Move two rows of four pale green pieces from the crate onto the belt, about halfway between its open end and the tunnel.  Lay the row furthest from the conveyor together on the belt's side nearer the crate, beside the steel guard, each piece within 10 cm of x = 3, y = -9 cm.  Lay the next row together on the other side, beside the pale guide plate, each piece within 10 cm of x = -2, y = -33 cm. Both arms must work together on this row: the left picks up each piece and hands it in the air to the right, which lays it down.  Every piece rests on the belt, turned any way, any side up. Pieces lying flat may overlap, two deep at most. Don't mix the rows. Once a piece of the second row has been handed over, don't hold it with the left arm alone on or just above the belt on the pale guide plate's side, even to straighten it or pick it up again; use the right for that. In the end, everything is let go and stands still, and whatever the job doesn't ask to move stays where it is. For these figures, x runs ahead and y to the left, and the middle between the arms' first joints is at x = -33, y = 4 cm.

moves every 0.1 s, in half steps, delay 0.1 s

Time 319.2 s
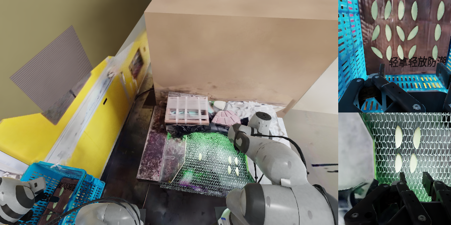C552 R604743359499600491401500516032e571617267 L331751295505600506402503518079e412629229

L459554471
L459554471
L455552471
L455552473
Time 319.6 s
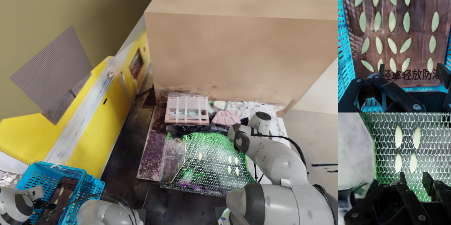C552 R604743359499600491401500516032e571617267 L323762288503600506402502518079e404631231

L457552475
L455552473
L453550472
L458554477
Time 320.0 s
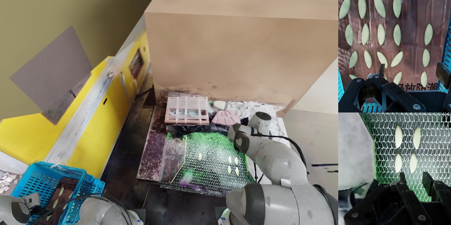C552 R604743359499600491401500516032e571617267 L315772282503600506402502518079e394638228

L466554484
L471548489
L475538489
L485520494
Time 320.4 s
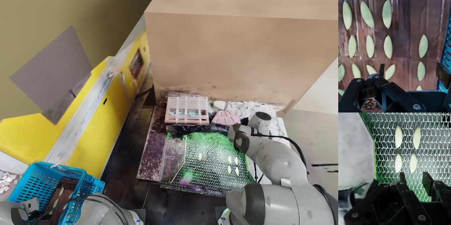C552 R604743359499600491401500516032e571617267 L309783279504600506402502519079e386646226

L492518499
L494518499
L492522501
L492520501
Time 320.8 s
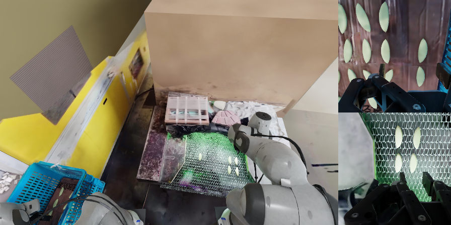C552 R604743359499600491401500516032e571617267 L308787279503600506402502519079e383649225

L494514499
L494514499
L494514501
L492516501
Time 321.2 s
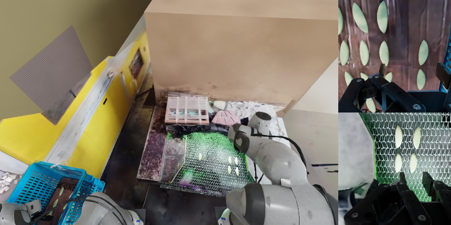C552 R604743359499600491401500516032e571617267 L307790279503600506402502519079e382652225

L494510499
L494504499
hold
hold
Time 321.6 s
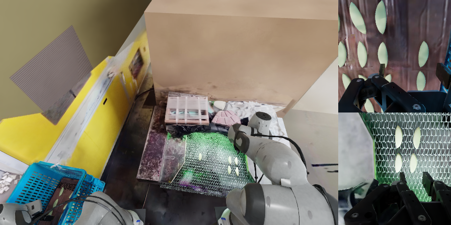C552 R604743359499600491401500516032e571617267 L307792279503600506402502519079e380653225

hold
hold
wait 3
L498518502
L496534504
